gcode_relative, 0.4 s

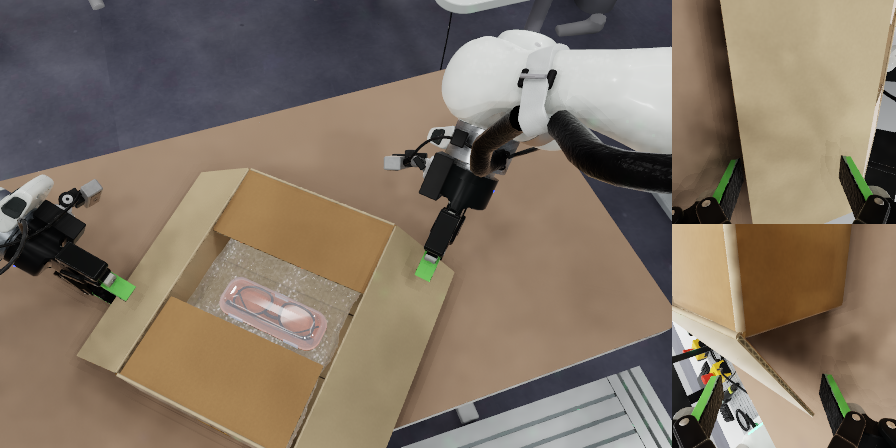R 411 -225 58, -51 52 -68, 48 -49 -73, 84. L 498 208 50, -57 -64 -52, -33 -39 86, 85. Camera 149 -4 763, 47 -14 -87, -29 -96 0

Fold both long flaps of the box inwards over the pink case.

T1 G91 G1 X-13.7 Y11.0 Z-0.1 A0.0 B0.0 C0.0 S84.8
T2 G91 G1 X-9.9 Y-9.4 Z-0.5
